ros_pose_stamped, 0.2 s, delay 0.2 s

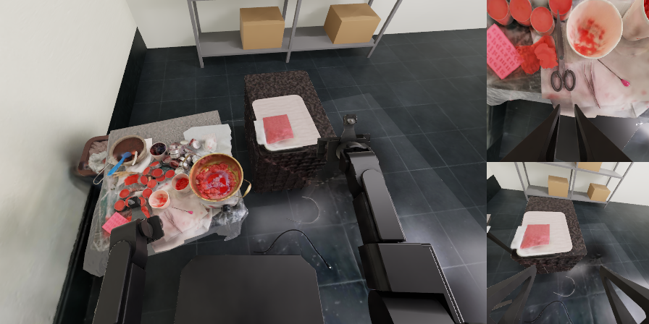R 603 -280 210, 83 -9 -54, -1 -99 15, 99. L 346 317 61, 23 10 -97, 39 -92 0, 22. Base. Camera 219 24 730, 50 0 -87, 0 -100 0
right_pose: {position: {x: 0.6027, y: -0.2801, z: 0.2102}, orientation: {x: 0.878, y: 0.033, z: 0.472, w: 0.067}}
right_gripper: {position: 0.0991}
left_pose: {position: {x: 0.3465, y: 0.3172, z: 0.0608}, orientation: {x: -0.972, y: -0.197, z: -0.124, w: 0.025}}
left_gripper: {position: 0.0219}
base: {forward: 0.0000, left: 0.0000, turn_left: 0.000}

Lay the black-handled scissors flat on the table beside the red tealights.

right_pose: {position: {x: 0.6028, y: -0.2801, z: 0.2103}, orientation: {x: 0.878, y: 0.033, z: 0.473, w: 0.067}}
left_pose: {position: {x: 0.3506, y: 0.3175, z: 0.0495}, orientation: {x: -0.972, y: -0.200, z: -0.118, w: 0.022}}
left_gripper: {position: 0.0226}
base: {forward: -0.0001, left: 0.0000, turn_left: 0.000}
